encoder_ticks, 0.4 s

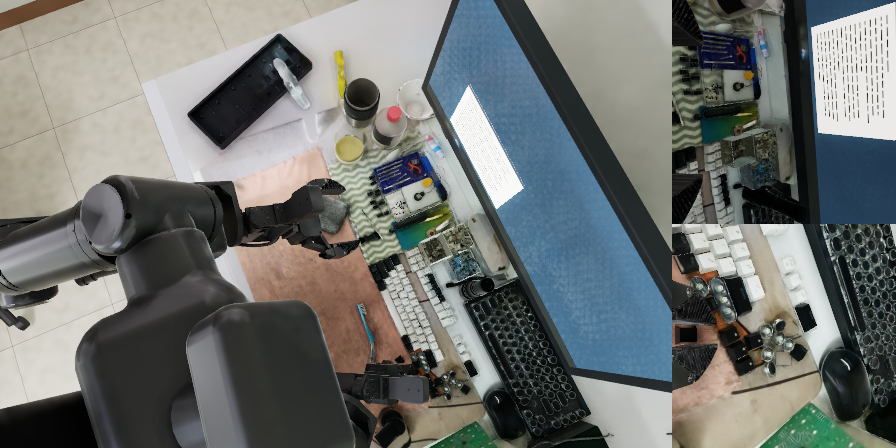R joints 22 -15 35 -101 -41 7 -58, 265 -143 21, 56 -25 -79, -41 -91 0, 16. L joints 57 11 4 -144 8 27 -2, 270 222 211, 80 -13 -58, -15 -99 2, 105. Camera 144 23 1199, 8 20 -98, 92 -40 0
2298,1879,2447,903,1582,2129,1391,16,2698,2178,2088,411,2142,2355,2031,105

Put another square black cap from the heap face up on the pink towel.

2297,1878,2447,904,1581,2128,1391,31,2698,2178,2088,411,2142,2355,2031,105
